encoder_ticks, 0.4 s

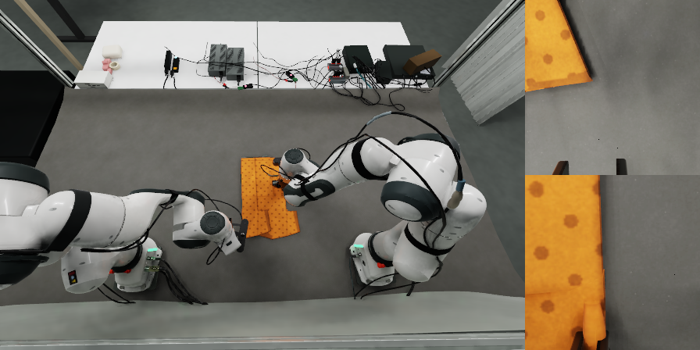R joints 53 22 -3 -138 2 160 48, 308 -140 17, 0 0 -100, 4 -100 0, 11. L joints -71 0 -11 -156 2 156 16, 59 131 82, 0 1 -100, -99 16 0, 33. Camera -63 -5 1060, 39 -2 -92, -2 -100 2
2650,2300,2018,479,2067,3865,2597,11,1246,2047,1926,270,2076,3820,2230,33

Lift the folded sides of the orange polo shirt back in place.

2652,2295,2017,476,2064,3858,2600,0,1248,2044,1924,271,2065,3820,2241,34
